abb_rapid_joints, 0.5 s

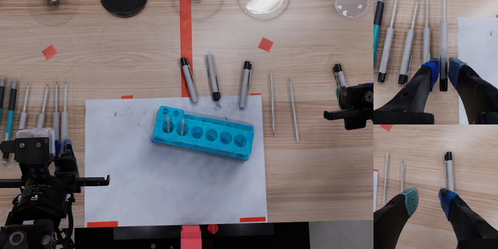R joints -4 38 -5 86 44 8 -50, 283 -246 74, 46 19 -87, 13 -98 -15, 24. L joints 31 -11 -3 95 -11 -1 20, 219 197 42, 70 -1 -72, -1 -100 0, 9. Camera 157 8 698, 13 -1 -99, -3 -100 0
T_ROB_R: MoveAbsJ [-4.2,38.1,-5.1,86.3,43.9,7.8,-50.1], vmax, fine, tool0;
T_ROB_R: g_MoveTo 23.6;
T_ROB_L: MoveAbsJ [30.6,-11.2,-2.6,95.2,-11.1,-0.9,19.6], vmax, fine, tool0;
T_ROB_L: g_MoveTo 9.3;

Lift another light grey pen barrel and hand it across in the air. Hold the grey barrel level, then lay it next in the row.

T_ROB_R: MoveAbsJ [-4.5,38.6,-7.6,83.2,37.6,8.7,-44.7], vmax, fine, tool0;
T_ROB_R: g_MoveTo 24.3;
T_ROB_L: MoveAbsJ [30.2,-11.2,-2.5,94.6,-11.0,-0.9,19.4], vmax, fine, tool0;
T_ROB_L: g_MoveTo 0.0;
